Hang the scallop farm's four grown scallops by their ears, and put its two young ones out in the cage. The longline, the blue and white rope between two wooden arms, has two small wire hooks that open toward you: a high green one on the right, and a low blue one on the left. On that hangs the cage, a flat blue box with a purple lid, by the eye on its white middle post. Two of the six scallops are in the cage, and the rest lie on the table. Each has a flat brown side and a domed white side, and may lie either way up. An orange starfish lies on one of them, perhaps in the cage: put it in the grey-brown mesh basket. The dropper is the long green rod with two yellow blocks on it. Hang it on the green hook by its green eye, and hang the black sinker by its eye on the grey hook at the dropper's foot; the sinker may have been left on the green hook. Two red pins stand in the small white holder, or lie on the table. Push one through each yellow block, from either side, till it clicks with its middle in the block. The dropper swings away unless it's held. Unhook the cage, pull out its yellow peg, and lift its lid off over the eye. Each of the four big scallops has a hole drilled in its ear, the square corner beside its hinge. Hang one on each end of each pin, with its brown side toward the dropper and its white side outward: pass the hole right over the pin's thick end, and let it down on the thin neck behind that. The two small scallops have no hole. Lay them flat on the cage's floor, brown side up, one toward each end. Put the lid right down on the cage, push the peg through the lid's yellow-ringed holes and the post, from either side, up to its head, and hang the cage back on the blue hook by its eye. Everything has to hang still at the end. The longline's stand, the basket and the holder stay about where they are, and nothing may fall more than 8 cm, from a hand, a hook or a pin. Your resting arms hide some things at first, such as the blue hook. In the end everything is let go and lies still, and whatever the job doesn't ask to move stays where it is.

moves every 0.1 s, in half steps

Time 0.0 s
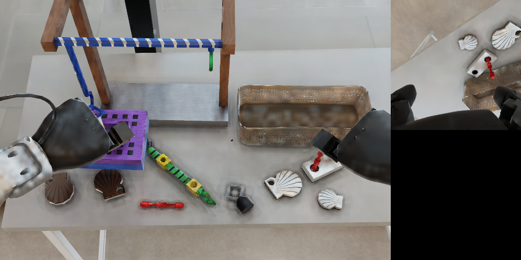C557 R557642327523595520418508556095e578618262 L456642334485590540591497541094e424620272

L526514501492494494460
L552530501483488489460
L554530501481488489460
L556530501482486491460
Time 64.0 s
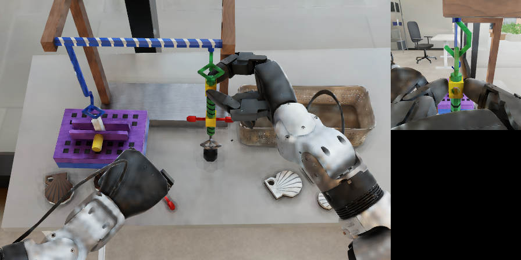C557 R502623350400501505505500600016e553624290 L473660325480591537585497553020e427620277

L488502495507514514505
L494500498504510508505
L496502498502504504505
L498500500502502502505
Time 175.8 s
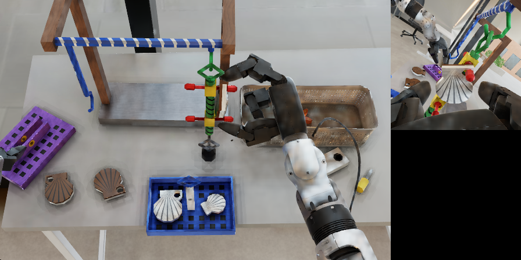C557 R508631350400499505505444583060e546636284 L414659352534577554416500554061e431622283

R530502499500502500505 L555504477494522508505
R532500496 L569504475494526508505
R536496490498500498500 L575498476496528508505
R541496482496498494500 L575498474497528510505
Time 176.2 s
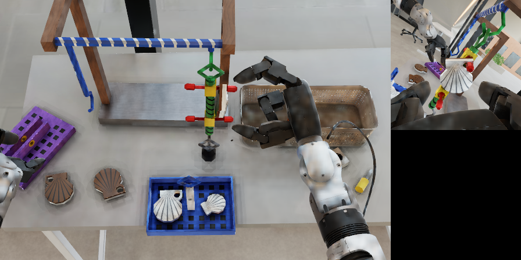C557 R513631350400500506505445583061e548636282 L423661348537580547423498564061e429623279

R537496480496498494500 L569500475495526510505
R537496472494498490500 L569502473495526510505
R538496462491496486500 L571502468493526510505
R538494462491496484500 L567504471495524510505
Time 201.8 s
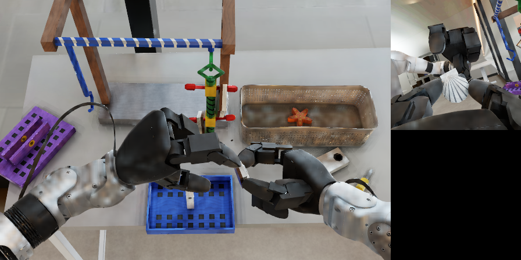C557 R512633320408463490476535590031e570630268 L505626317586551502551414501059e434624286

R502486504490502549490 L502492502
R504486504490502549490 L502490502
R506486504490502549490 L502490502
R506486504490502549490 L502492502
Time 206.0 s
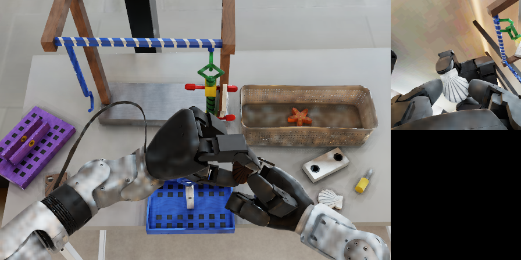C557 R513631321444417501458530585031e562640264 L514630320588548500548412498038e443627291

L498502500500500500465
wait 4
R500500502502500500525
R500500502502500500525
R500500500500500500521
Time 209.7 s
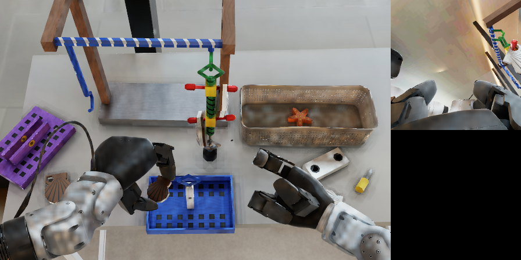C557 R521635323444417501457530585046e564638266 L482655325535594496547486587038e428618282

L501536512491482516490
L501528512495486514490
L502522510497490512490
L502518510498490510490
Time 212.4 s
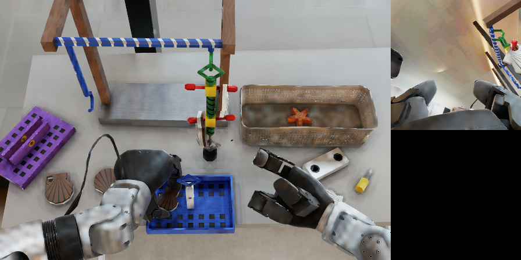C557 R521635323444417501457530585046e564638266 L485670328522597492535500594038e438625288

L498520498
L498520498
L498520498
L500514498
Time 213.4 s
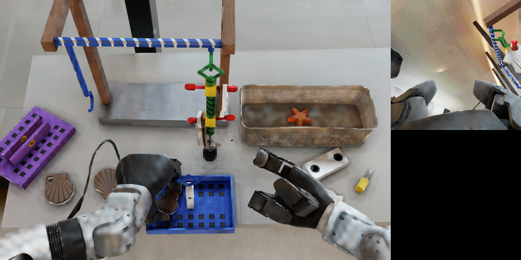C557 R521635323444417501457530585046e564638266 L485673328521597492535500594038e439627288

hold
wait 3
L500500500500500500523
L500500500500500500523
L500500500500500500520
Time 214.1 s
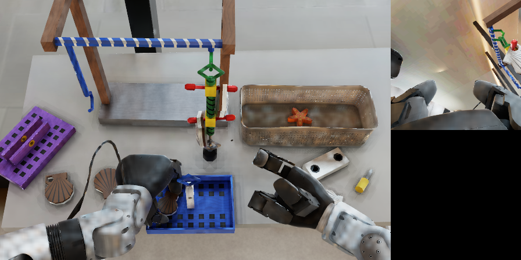C557 R521635323444417501457530585046e564638266 L485673328521597492535500594044e439627288

L500500500500500500514
L500500500498500500510
L500500500498500500508
L500500500498500500507
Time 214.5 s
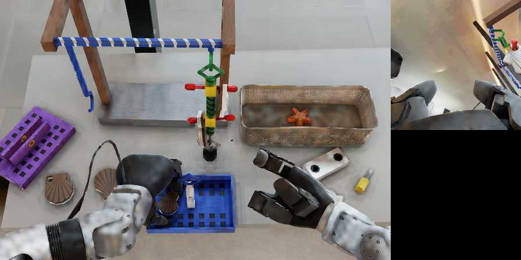C557 R521635323444417501457530585046e564638266 L485673328521597492535500594050e439627288

L498500500500500500507
L498502500500500500506
L500480500500500500506
L498458500500500500506
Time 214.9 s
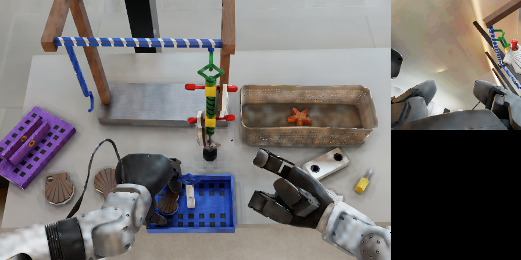C557 R521635323444417501457530585046e564638266 L484672328520598492535501594051e438626288

L494446502502506502506
L492448504506512502506
L480466509510520507505
L476480509512530509505
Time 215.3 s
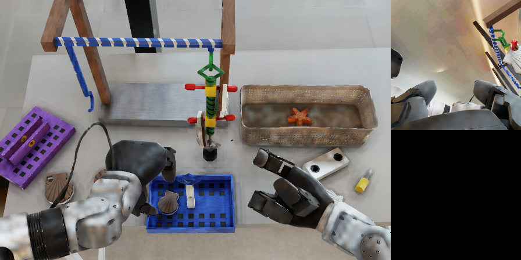C557 R521635323444417501457530585046e564638266 L481665329517598493542499591051e435619288

L467492514517536513505
L463498518519538515505
L465500518519542515505
L465500520519542517505
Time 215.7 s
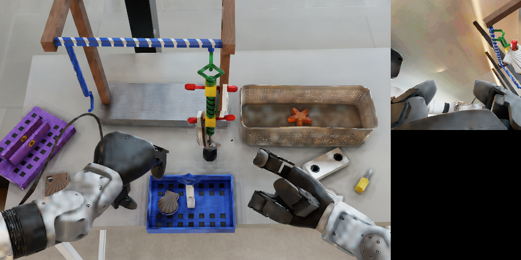C557 R521635323444417501457530585046e564638266 L475664331509600498559496581051e431615286

L463500520519542517505
L461500518519540515505
L457500518519540515505
L459500518519540515505
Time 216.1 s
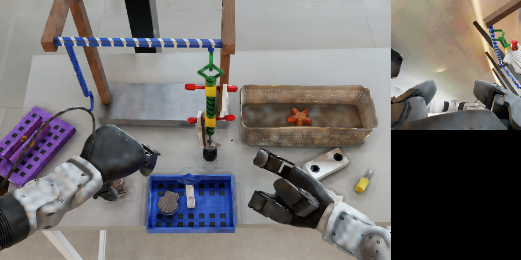C557 R521635323444417501457530585046e564638266 L468665334499600509579495561051e429611285

L461500518517538515505
L463500516515530513505
L469500514513524511505
L479498511508514508505
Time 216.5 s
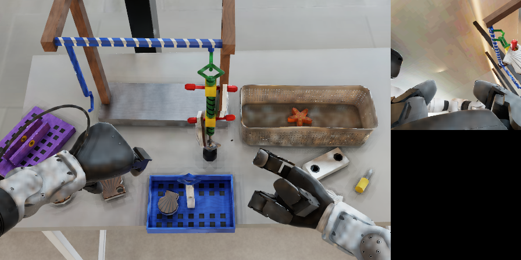C557 R521635323444417501457530585046e564638266 L463665336495598517589497546051e429610286

L483496511506512506505
L485496511506512504505
L485496511508514504505
L485498511508514506505
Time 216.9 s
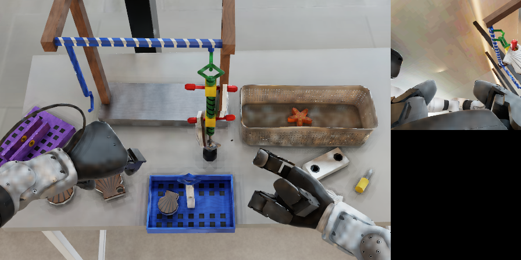C557 R521635323444417501457530585046e564638266 L460665337492597521593499538051e430609286

L485496511508514506505
L486496509506510504505
L492496506504504502505
L498496506502500498505
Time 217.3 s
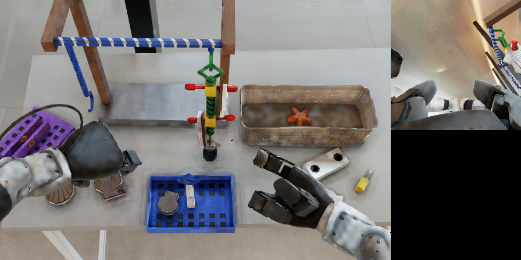C557 R521635323444417501457530585046e564638266 L458666338491597524595501532051e430609287

L500496506502500498505
L500494506502500498505
L500494506502500498505
L500496504502498498505
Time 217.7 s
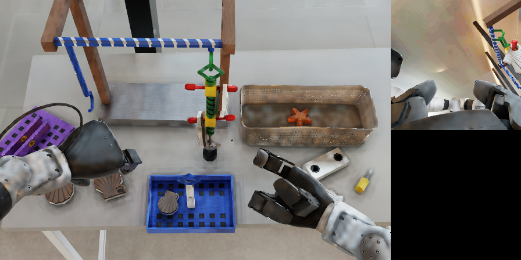C557 R521635323444417501457530585046e564638266 L458665338492597524595500532051e430609287

L500498502502498500505
L500498502502500500505
L498498500500500500505
L498500500500500500505
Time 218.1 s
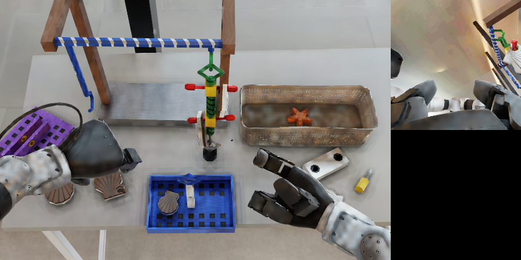C557 R521635323444417501457530585046e564638266 L458665338492597525595500532051e430609287

L500500500500500500505
L500500500500500500505
L500500500500500500505
L498514500500500500515
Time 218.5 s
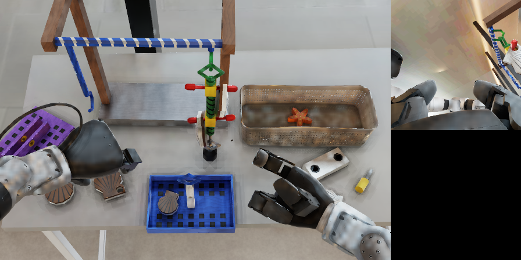C557 R521635323444417501457530585046e564638266 L458665338492597525595500532051e430609287

L498526502500500500515
L496530500500498502513
L498528498500498502510
L498524498500498500508
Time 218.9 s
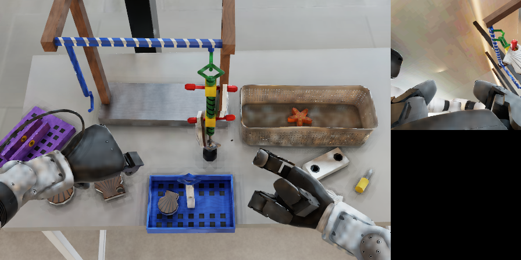C557 R521635323444417501457530585046e564638266 L458669339492596525595499533060e431611288

L498522500500500500506
L496518500500500500506
L498520498498500502505
L500522496498500502505
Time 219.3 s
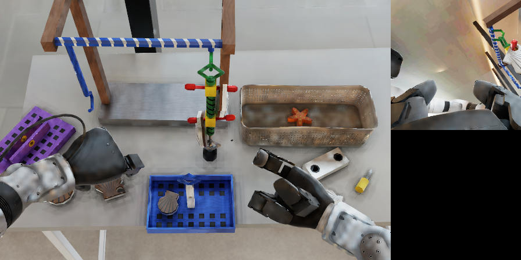C557 R521635323444417501457530585046e564638266 L458672339492596526594499533061e432613288

L500522496498500500505
L498514496498500500505
L498508498498500502505
L500506496498502502505
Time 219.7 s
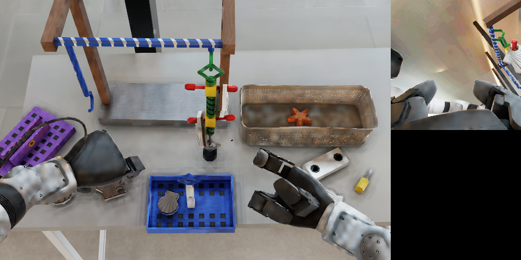C557 R521635323444417501457530585046e564638266 L458673339492596526594499533061e433614289

L500506496498502500505
L500506496498500500505
L502504496498500500505
L502504496498500500505
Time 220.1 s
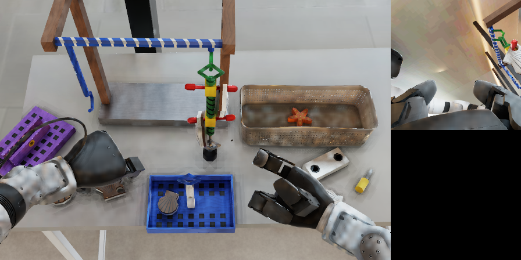C557 R521635323444417501457530585046e564638266 L457674339492596525594499533061e433614289

L500504498500500502505
L500502498500500500505
L500502498500500500505
L500502498498500500505
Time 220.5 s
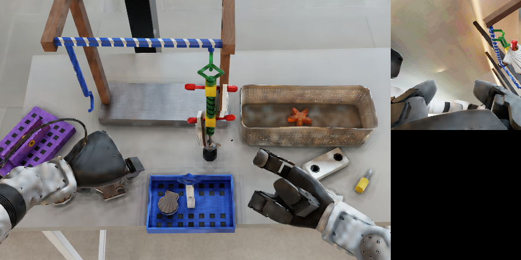C557 R521635323444417501457530585046e564638266 L457674339491596525594500533061e433615289

L500502498498500500460
L500502498498500500460
L500502498498500500460
L500502498500500500460
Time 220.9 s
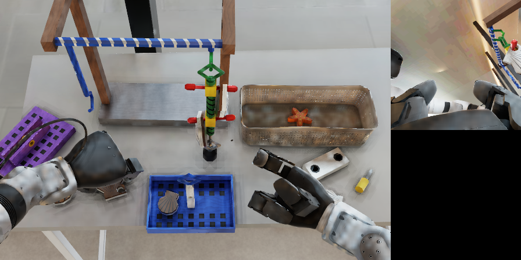C557 R521635323444417501457530585046e564638266 L458674339492596525595499533047e433615289

L500502498500500500460
L500502498500500500460
hold
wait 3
R492506502501512488529 L500480498
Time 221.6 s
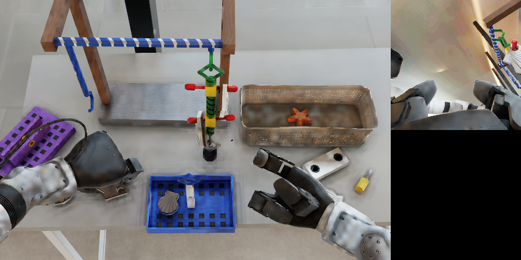C557 R521636323443418501458530586049e564638265 L457674339491596525594500533047e433614289

R486512505503522478529 L502460498500500498490
R484512505507528472524 L522436497500502490490
R484512507509530470516 L544418502501502478490
R488508505507522480511 L540432504503502480490
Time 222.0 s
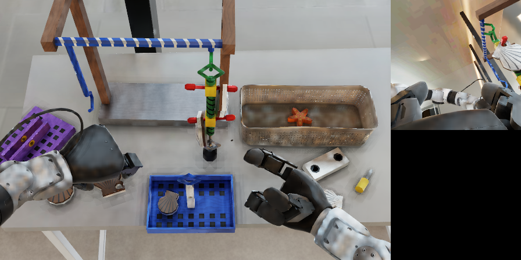C557 R519638324432427509476533591068e564639262 L459666337494597523594498533047e430610287

R488506505507518482508 L550438500501504476490
R490510504505520480507 L558436497501504472490
R488512503505520478506 L566430495500504468490
R492508500503514486505 L568428495500504466490
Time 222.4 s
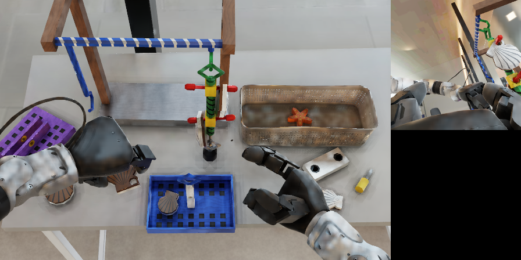C557 R517639325426434514489533594071e563641261 L466659335506598520594488532047e429607286

R494504498502506492505 L570426495502504464490
R496504498 L568426497502502464490
R498504496 L570428495502502464490
R498504496 L574428494502504462490
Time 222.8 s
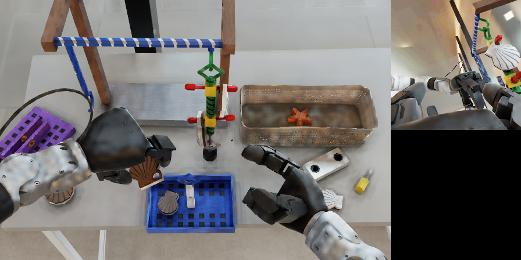C557 R517639325425436516492532594072e563641260 L478649332526595517590470531047e429606286

R498504496 L568436495502502466490
R498504498 L572442494502504464490
L580444492502504460490
L568454495502504464490
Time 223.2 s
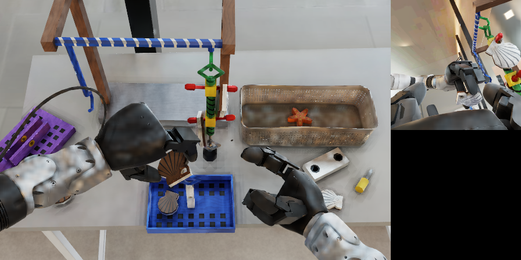C557 R517640325424436516493532594072e563641260 L490643330543589514584454530047e430607287

L564458493500502464490
L562460493500502466490
L562460493500502466490
L542468498503502476490
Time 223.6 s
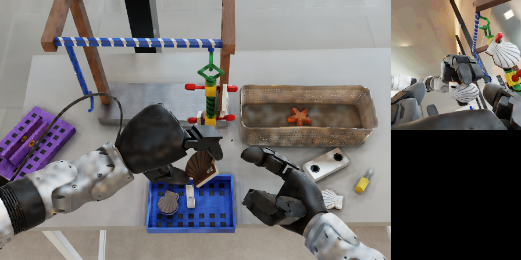C557 R517640325424436516493532594072e563641260 L499640328557581512576442530047e432610289

L534470498503502480490
L532470498503500482490
L534470496503500480490
L530472497503502482490
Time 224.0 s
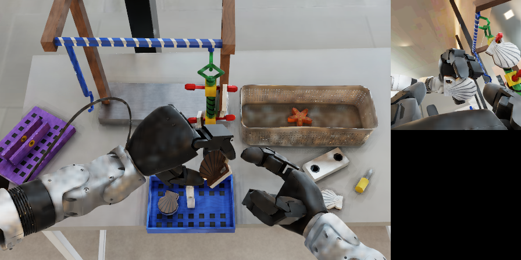C557 R517640325424436516493532594072e563641260 L504638327563577511571437530047e434612290

L526474499503502484490
L524474501503502486490
L520474503503500486490
L520474503503500486490
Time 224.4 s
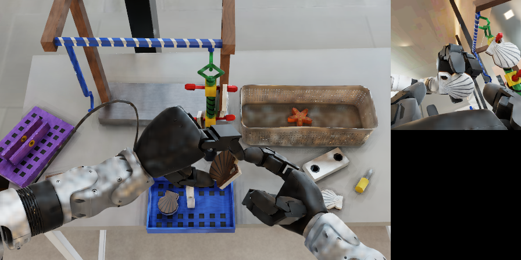C557 R517640325424436516493532594072e563641260 L507637326568573509568433530047e436613291

L518476503503500486490
L514478503503500490490
L508480506506498492490
L506480506506498494490
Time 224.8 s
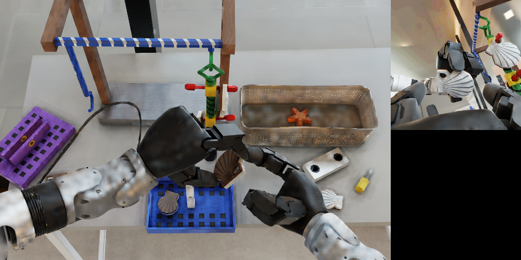C557 R517640325424436516493532594072e563641260 L508637326569572509566432531047e436614292

L506480504506500494490
L508480502506502494490
L508480502506502494490
L506482502504502494490
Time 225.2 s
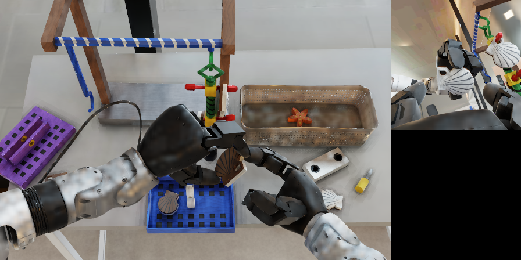C557 R517640325424436516493532594072e563641260 L509636326571570510565430530047e436614292

L504488502
L502492500
hold
hold
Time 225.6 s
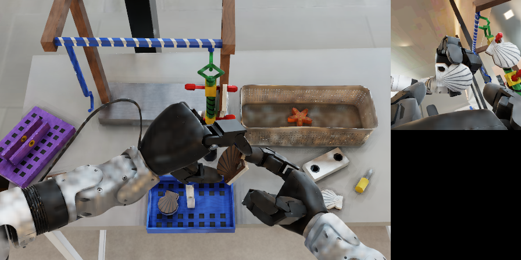C557 R517640325424436516493532594072e562641260 L510635326572569510564429529047e437614292

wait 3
R486488501
R472478503
R466472504
R468472504
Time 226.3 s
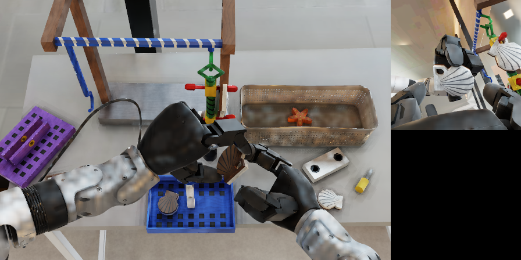C557 R513637326424437516494532594072e561642261 L509634326572569510564429529047e436614292

R472476503
R474476503
R484484501
R492490498
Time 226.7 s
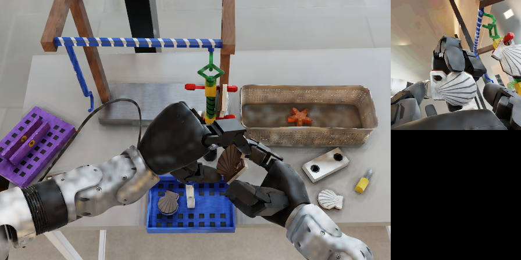C557 R510635326424437516494532594072e560642263 L509634326572569510564429529047e436614292

R496494498
R496496500
R498496500
R498496500
R498496500
